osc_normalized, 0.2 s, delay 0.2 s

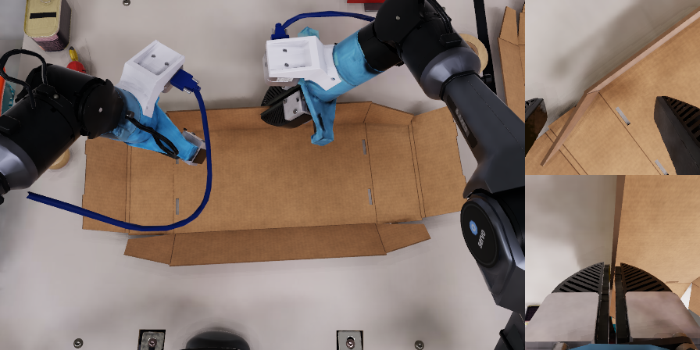R 398 -37 203, -8 62 -78, -100 -9 2, 4. L 370 120 199, 25 -17 -95, -54 -84 0, 95. Camera 122 -29 834, 27 1 -96, 0 -100 -1

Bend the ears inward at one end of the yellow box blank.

[0.000, 0.000, 0.000, -0.002, 0.004, -0.003, 1.00, -0.157, -0.037, -0.009, 0.001, 0.005, 0.002, -1.00]
